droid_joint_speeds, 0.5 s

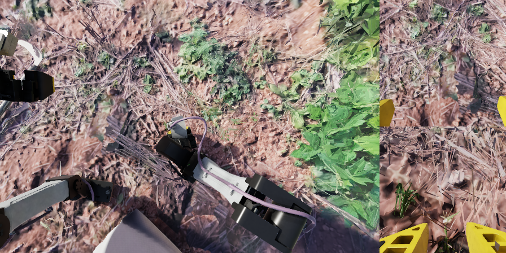R joints 66 121 63 3 28 32, 260 46 25, 64 27 -72, 41 -91 2, 34. L joints 13 78 98 -84 7 12, 277 391 341, 45 -1 -89, 0 -100 2, 94. Camera 142 -15 762, 19 3 -98, 15 -99 0

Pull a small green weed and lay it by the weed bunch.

[0.08, -0.35, 0.01, -0.39, 0.04, 0.07, 0.64, 0.00, 0.00, 0.00, 0.00, 0.00, 0.00, 0.00]
